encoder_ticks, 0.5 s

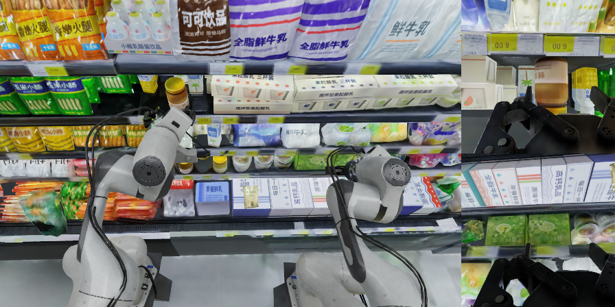R joints -4 -63 -6 -161 -4 127 -9, 350 -425 605, 48 -1 -88, -3 100 -2, 87. L joints 13 -62 -34 -143 -9 148 -25, 416 184 821, 90 9 -43, -11 99 -1, 88. Camera -134 -28 1462, 52 2 -85, 7 -100 2
2004,1334,1978,213,2004,3498,1942,87,2191,1339,1667,424,1944,3733,1764,88

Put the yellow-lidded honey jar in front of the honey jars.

2004,1334,1978,213,2004,3498,1942,87,2244,1439,1646,474,1961,3800,1779,88
